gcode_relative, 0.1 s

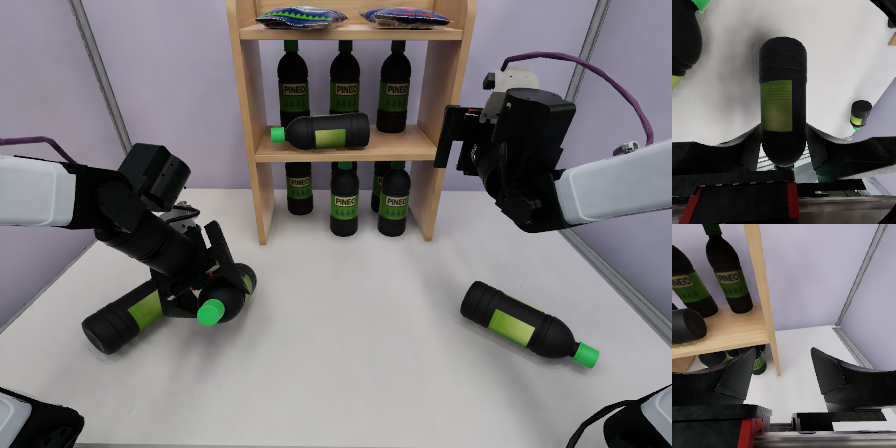R 435 -229 256, 99 -12 6, -11 -99 -3, 87. L 237 179 84, 42 -32 -85, 34 -82 47, 65. Camera -137 7 459, 84 0 -54, 0 -100 1

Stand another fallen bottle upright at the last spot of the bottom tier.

T1 G91 G1 X-3.7 Y12.1 Z-5.4 A-0.3 B0.4 C1.2 S87.4
T2 G91 G1 X4.1 Y-1.5 Z2.0 A-1.0 B2.2 C0.7 S24.0
